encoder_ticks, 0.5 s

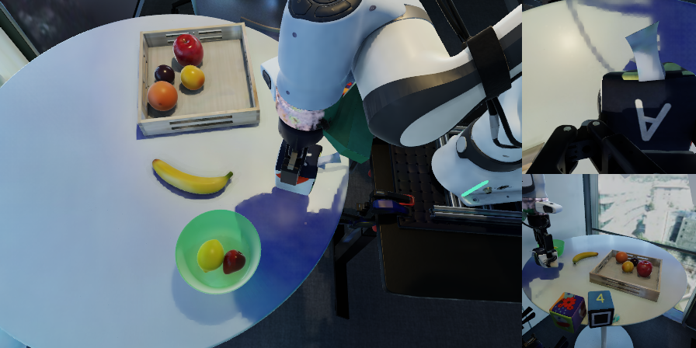R joints 13 -10 0 -148 -1 137 27, 415 97 123, -3 -1 -100, 23 97 -2, 71. Camera 465 406 676, 2 -45 -89, -100 -7 1
2198,1935,2048,362,2042,3602,2359,71

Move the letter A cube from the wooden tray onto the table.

2238,1967,2067,302,2052,3715,2265,49
